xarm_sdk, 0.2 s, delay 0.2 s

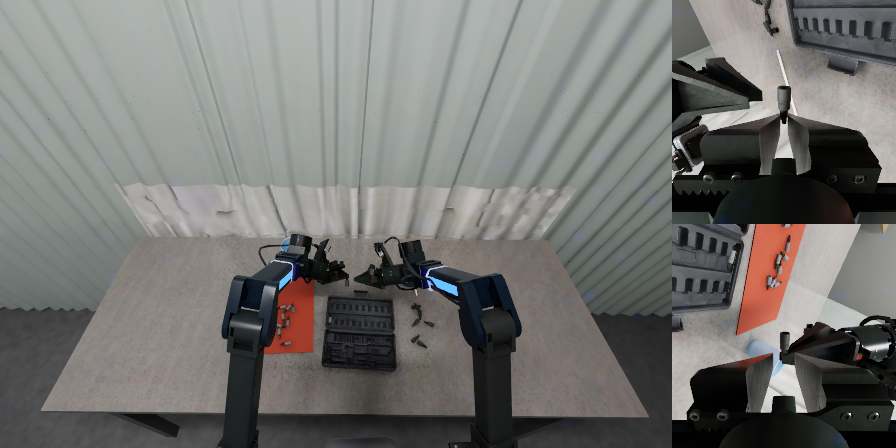R 453 -22 188, 18 86 -47, -29 50 81, 21. L 474 20 179, 16 -81 -57, 27 59 -76, 6. Camera -56 67 1016, 67 -2 -74, -3 -100 0
right.set_servo_cartesian([453.2, -21.5, 188.3, 120.2, 20.1, 179.7])
right.set_gripper_position(215)
left.set_servo_cartesian([473.7, 19.9, 179.0, -126.8, 18.1, 178.0])
left.set_gripper_position(65)

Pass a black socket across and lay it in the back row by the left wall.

right.set_servo_cartesian([456.2, -86.8, 207.7, 119.8, 20.0, 180.1])
right.set_gripper_position(221)
left.set_servo_cartesian([481.1, 56.2, 97.5, -165.9, 9.7, 174.8])
left.set_gripper_position(0)
